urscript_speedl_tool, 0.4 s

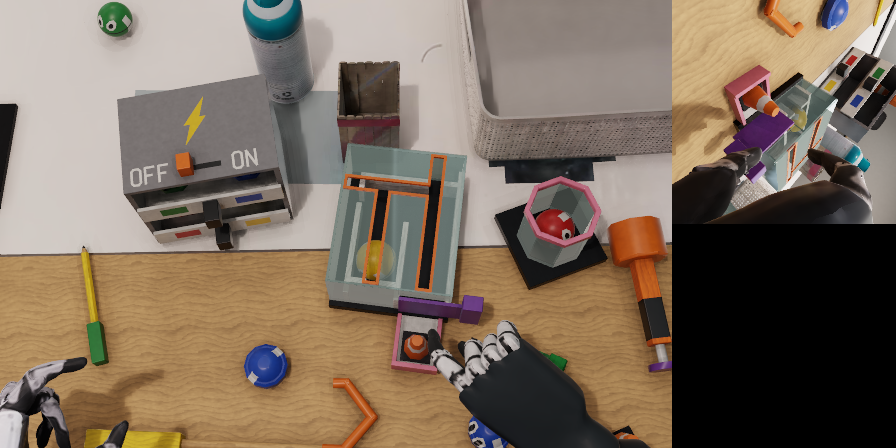R 60 785 199, -50 55 67, -67 -74 10, 38, tips -17 89 169, -16 150 178, -33 104 137, -39 104 115, -53 104 115. L -253 703 128, 95 -16 28, -32 -61 72, 60, tips 41 96 151, 42 176 145, 50 117 107, 63 116 91, 86 113 82. Camera 876, -6 92 38, 100 6 0

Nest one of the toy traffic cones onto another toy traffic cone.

speedl(in_tool([0.051, -0.005, 0.044, 0.26, -0.41, -1.11]), a=5) # right
rq_move(111) # right
set_thumb([0.000, 0.000, 0.000]) # right
set_index([0.000, 0.000, 0.000]) # right
set_middle([0.000, 0.000, 0.000]) # right
set_ring([0.000, 0.000, 0.000]) # right
set_little([0.000, 0.000, 0.000]) # right
speedl(in_tool([0.000, 0.000, 0.000, 0.00, 0.00, 0.00]), a=5) # left
rq_move(0) # left
set_thumb([0.000, 0.000, 0.000]) # left
set_index([0.000, 0.000, 0.000]) # left
set_middle([0.000, 0.000, 0.000]) # left
set_ring([0.000, 0.000, 0.000]) # left
set_little([0.000, 0.000, 0.000]) # left
